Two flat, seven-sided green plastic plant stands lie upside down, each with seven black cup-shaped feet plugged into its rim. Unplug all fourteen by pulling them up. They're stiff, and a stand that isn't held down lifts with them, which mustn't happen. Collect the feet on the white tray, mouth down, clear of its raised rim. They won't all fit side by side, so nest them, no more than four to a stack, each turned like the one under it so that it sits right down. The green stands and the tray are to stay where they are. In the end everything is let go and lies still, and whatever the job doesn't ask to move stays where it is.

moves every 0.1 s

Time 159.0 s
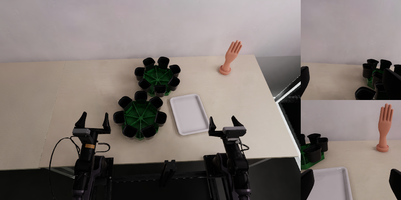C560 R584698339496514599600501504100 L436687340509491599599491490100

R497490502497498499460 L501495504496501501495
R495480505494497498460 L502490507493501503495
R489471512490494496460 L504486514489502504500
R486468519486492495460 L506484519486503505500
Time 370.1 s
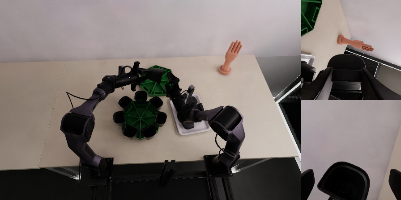C560 R524696394466497594497600502099 L495689398576536554518408535039

R518510482497489495500 L499498500506511508490
R506515478494485493500 L509501500508513511490
R496520474492482489460 L515504500509515513490
R491525473491482487460 L520506499510516514490
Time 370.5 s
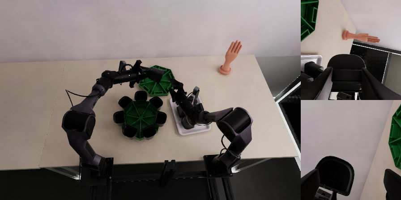C560 R526701388453507588507600496075 L497688399579539547532408523039

R489527474491483485460 L524507498510516514490
R490527475492484484460 L525508497511516514490
R492526476493486482460 L526508497511516514490
R494526477494487481464 L526508497511515514490
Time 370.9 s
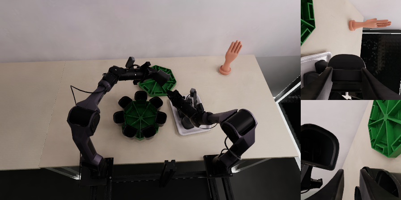C560 R523710380442525577527596489011 L505690398580546538548412505039

R496526479496487479480 L526508497511515514490
R498525480497488478500 L526509497512515513490
R500524482498489478500 L526509497512514513490
R502522484499489478500 L525509497512514512490
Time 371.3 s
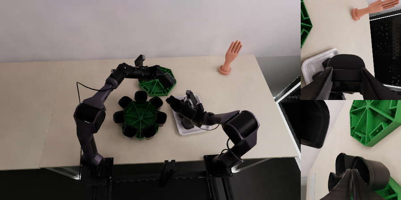C560 R523719375441542568550586490000 L514692397580552531558420485039

R502520484500489477500 L526509497512514512490
R502518485501489477500 L526509497512514512490
R502515487502488478500 L526509497513513512490
R502514488502488478500 L526509497513513511490
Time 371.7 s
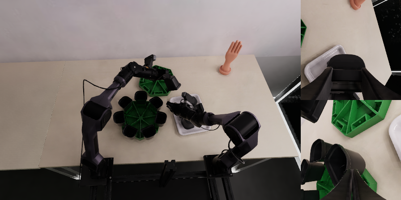C560 R524726371446558561571571496000 L522694396577558525563431465039

R503512488502488478500 L526509497513512511490
R504511487502488478500 L526509496513512511490
R505511487502488479500 L526508496513512510490
R505510486501487479500 L526508496514512510490
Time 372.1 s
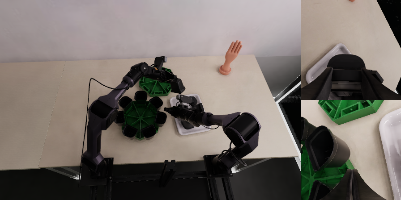C560 R526731366454570554586551508000 L531697394574563523564445446039

R505509485500487480500 L526508496514511509490
R505509484499487480500 L526507495514511509490
R504508482499485481500 L526507495514510509490
R504508481499484481500 L526506495514510508490
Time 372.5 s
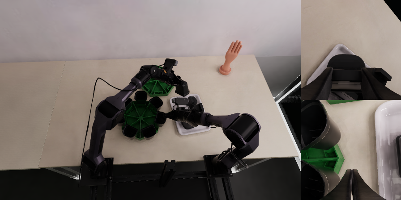C560 R528735361463580546593531520000 L540699391571567522560460431039

R504506479498483482500 L526506495514510508490
R504505478497482483500 L526506495513510507490
R504505475495483485500 L525506494513509507490
R503505473494483486500 L525506493513509506490
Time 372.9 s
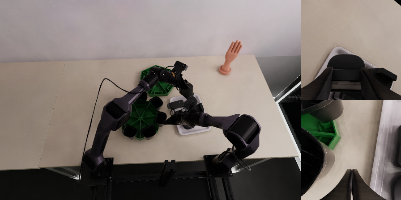C560 R529738354471589536591514538000 L548702389568570523554474420039

R504504472493482486500 L525506493513509506490
R504502472493481487500 L525505494514509505490
R505501471492481488500 L523505494513508505490
R506501471492482489500 L522505494513507504490
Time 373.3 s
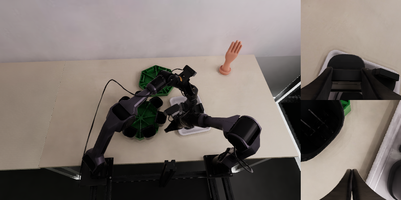C560 R531740345479595523582505556000 L555705385566571524545488412039

R504499479495487493500 L516502498509504502490
R505498482495489494500 L512501500507503501490
R506498484496490494500 L509500502506502500490
R506498484496490494500 L508500502506501500490
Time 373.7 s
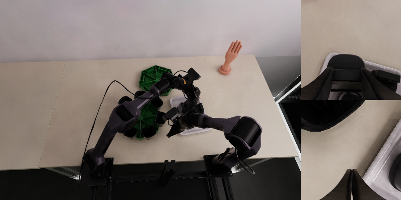C560 R533740339484598514574502567000 L559706384565572525541495409039

R505498486496492495500 L507501502505501499490
R505497489497494496500 L506500503504500499490
R505497491498495497500 L505500503503500499490
R505497491498495497500 L504501503
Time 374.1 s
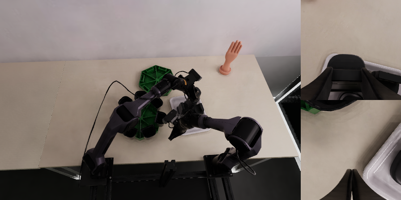C560 R534740336488599510569501572000 L560707384565572526540497408039

R506498491498494497500 L504500503503499499490
R506498491497495497500 L504499502503499498490
R504498493498497498500 L504498502503499498490
R503498495 L503498502
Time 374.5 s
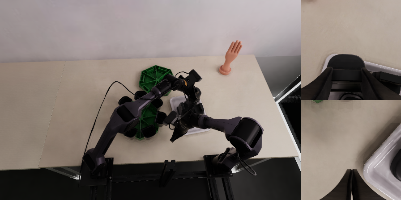C560 R536740334491599507565500576000 L560708384565572526540498408039

R501498497 L502497502
R501498497 L502497502
R501498497 L502497502
R501498498 L502497502
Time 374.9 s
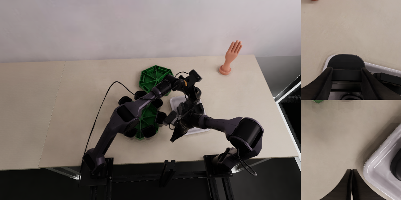C560 R536740334491599507565500576000 L561708384565571527540498408039

R501499498 L501496501
R501500498 L500497500
L500498500
hold
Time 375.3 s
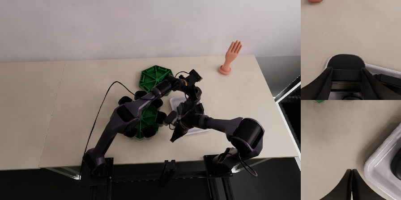C560 R536739334491599507565501576000 L561707384566570528540499408039

hold
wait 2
L499503499500501499490
L498506498
L498515498500501498490
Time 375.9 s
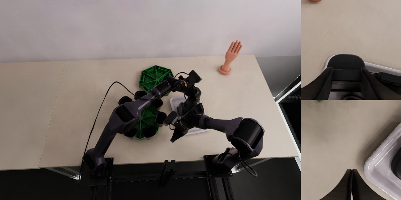C560 R536739334491599507565501576000 L560709384566570528540500408039

L499522499499501497490
L500527501
L500526503
L500518504
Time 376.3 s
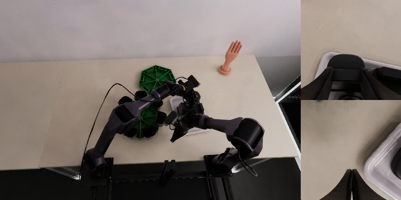C560 R536739334491599507565501576000 L561716382567569527538499407039

L499518504
L498519504
L498520504
L498519505
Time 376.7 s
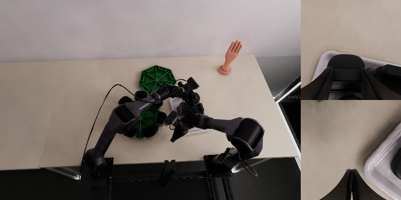C560 R536739334491599507565501576000 L561720382568568527538499407039

L498517504
L498516504
L498513504
L498513504
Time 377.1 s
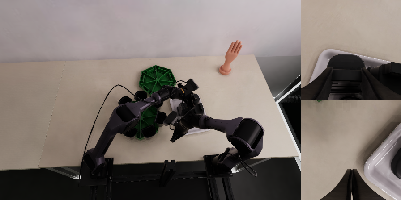C560 R536739334491599507565501576000 L561723382568568527537499407039

L498514504
L497512504
L497510504
L497508503
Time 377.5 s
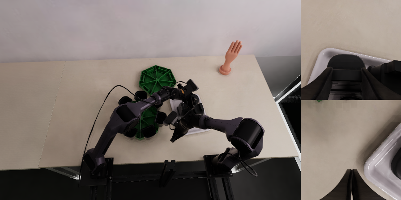C560 R536739334491599507565501576000 L561725382568568527537499407039

L498507503
L498507503
L498506503
L498506503
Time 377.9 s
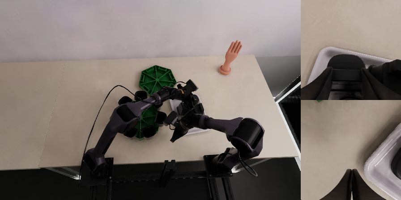C560 R536739334491599507565501576000 L561726383568568527538498408039

L498504502
L499502501
hold
hold
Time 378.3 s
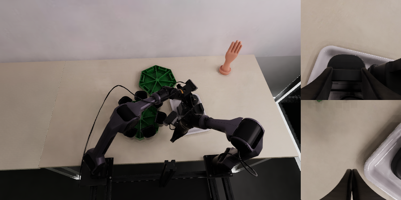C560 R536739334491599507565501576000 L560726383568568527539498408039

L500500500500499500518
L500500500500499500518
R493496504502499501500 L498493499500500500512
R487492509504499503500 L495486497
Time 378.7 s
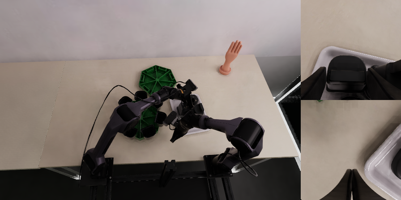C560 R535739334490599507565501576000 L560726383568568527539498408056

R480481515509498506500 L489470494
R475471520514497510500 L483455492
R476466520516496511500 L472459496500499503500
R479465518516496511500 L463470501499497505500
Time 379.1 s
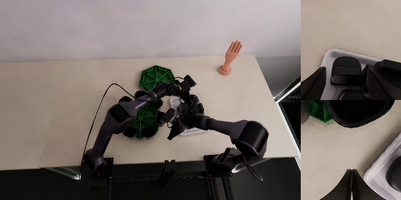C560 R530732337482597518563497578000 L555713382568568528540498408056

R482467515515497511500 L457482504498496506500
R483467513514497511500 L454494505497496507530
R482466513513497511500 L454499505497496507530
R482466512513497511500 L453501505498496507517
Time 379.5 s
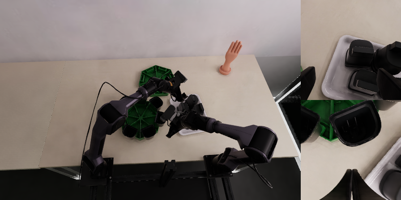C560 R525723340472591529561494579000 L541711385562572530545498411085

R486474510510498508500 L467501503499497506500
R482474511509498508500 L467502503499497506500
R477471513509498508500 L464503503498497506500
R472466514510497510500 L458505502497496506500
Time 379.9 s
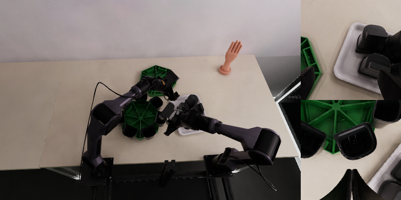C560 R521716342465587535560492579000 L529712386557576531549498413086

R478473512508498508500 L467503503498497505500
R475481514506498505500 L467503502499497505500
R470487517503498503500 L463504502499496505500
R464490520502498502500 L457506501498495506500
